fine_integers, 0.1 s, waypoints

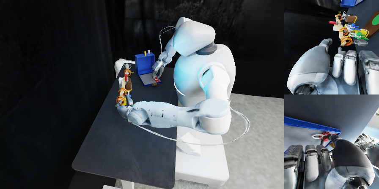R 292 -352 25, -4 34 -94, -99 -11 0, 16, tips -51 -81 195, -47 -103 195, -27 -76 98, -7 -80 92, 11 -87 83. L 479 250 301, 11 -98 -16, 57 20 -79, 38, tips -50 73 198, -49 120 198, -22 76 100, -3 78 94, 16 85 83. Camera 309 932 973, 7 -74 -67, -100 -10 0
29232,-35207,2507,-21524,19190,3750,1631,-5082,-8074,19497,-4693,-10286,19524,-2736,-7583,9826,-699,-7970,9238,1065,-8740,8338,47903,25012,30070,5391,20179,-16532,3842,-5031,7276,19812,-4921,12026,19823,-2214,7597,9979,-271,7779,9445,1576,8469,8349

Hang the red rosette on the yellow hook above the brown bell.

29141,-35219,3987,-21696,19077,3822,0,-5082,-8074,19497,-4693,-10286,19524,-2735,-7581,9827,-702,-7975,9234,1063,-8743,8336,47887,25006,30103,5370,20157,-16530,4057,-4977,7407,19781,-4851,11857,19778,-2214,7597,9979,-271,7779,9445,1571,8476,8343
